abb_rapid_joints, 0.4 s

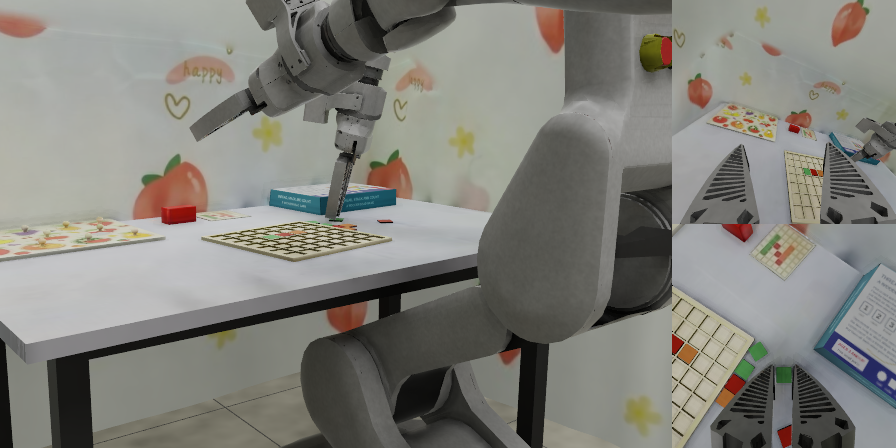R joints 15 -17 -130 -63 109 -49 8, 613 -102 21, 16 14 -98, 66 -75 0, 28. L joints 156 4 -13 -168 -37 25 9, 369 240 207, 94 -4 -34, 8 -94 34, 119. Camera -440 707 230, 78 -60 -18, -61 -79 1
T_ROB_R: MoveAbsJ [15.2,-17.2,-130.3,-63.2,108.9,-49.1,7.9], vmax, fine, tool0;
T_ROB_R: g_MoveTo 28.4;
T_ROB_L: MoveAbsJ [156.0,3.6,-13.2,-168.2,-37.0,25.4,9.3], vmax, fine, tool0;
T_ROB_L: g_MoveTo 118.6;

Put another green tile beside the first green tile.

T_ROB_R: MoveAbsJ [14.7,-17.0,-130.3,-62.8,108.8,-48.8,8.0], vmax, fine, tool0;
T_ROB_R: g_MoveTo 29.1;
